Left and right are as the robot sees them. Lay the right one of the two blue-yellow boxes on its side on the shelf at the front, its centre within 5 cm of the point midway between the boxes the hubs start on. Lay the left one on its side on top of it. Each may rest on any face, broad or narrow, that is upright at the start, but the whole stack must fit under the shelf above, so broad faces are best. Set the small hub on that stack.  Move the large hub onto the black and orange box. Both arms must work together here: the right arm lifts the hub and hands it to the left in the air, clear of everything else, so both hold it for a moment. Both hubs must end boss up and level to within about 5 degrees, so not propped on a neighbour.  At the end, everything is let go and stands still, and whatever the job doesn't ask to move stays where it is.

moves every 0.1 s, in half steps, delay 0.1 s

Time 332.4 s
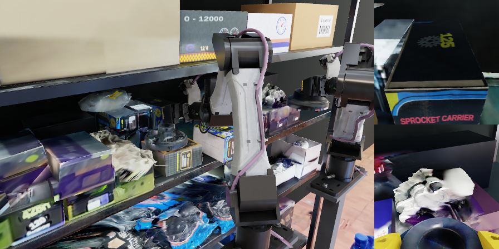C520 R609553505461512591592502539051 L491572491429514569570500571087

L473514527493502499500
L475516526493502499500
L472516523493500499500
L470516522494498500500
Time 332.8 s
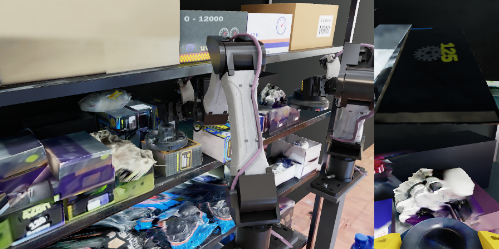C520 R609553505461512591592502539051 L486572495429513569570499572087

L481516512494498500500
L490514505494500500500
L501512499493500499500
L503512500493502499500
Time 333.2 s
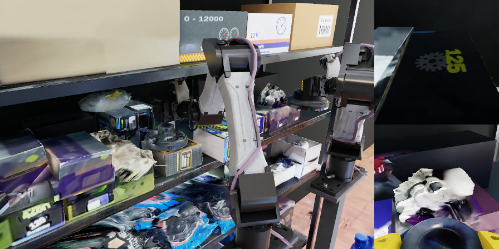C520 R609553505461512591592502539051 L483573498428513568569499572087

L503512500493502499500
L503510500
L501508499
L501506499
hold
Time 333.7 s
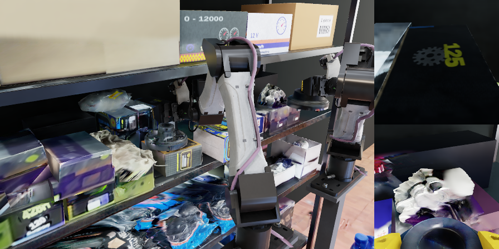C520 R609553505461512591592502539051 L483574498429515569569501572087

hold
hold
hold
hold
L500498500501498501463
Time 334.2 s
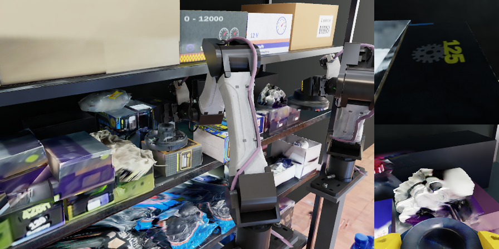C520 R609553505461512591592502539051 L483575498429516569570501572087

L500496500501500501463
L500498500503500500478
L501498501501500501481
L500498500501500501482
